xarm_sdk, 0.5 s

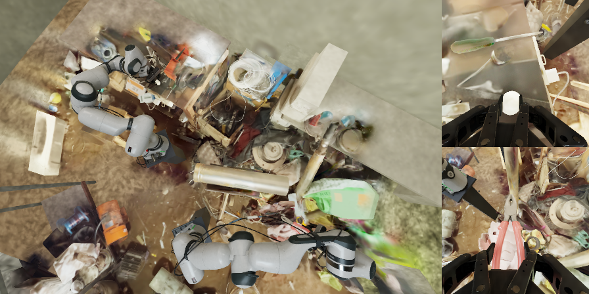R 626 -516 312, -30 29 -91, 86 49 -13, 59. L 173 856 18, 10 -22 -97, -92 -39 0, 32. Camera 346 -29 1394, 6 13 -99, 91 -41 0
right.set_servo_cartesian([626.0, -515.8, 312.5, -171.9, -23.8, 116.4])
right.set_gripper_position(561)
left.set_servo_cartesian([173.0, 856.0, 18.4, -179.9, -14.1, -66.9])
left.set_gripper_position(306)

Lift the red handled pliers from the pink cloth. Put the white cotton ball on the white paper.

right.set_servo_cartesian([624.2, -514.0, 325.5, -171.8, -24.0, 116.2])
right.set_gripper_position(177)
left.set_servo_cartesian([167.1, 873.2, 58.9, -180.4, -14.1, -67.8])
left.set_gripper_position(3)
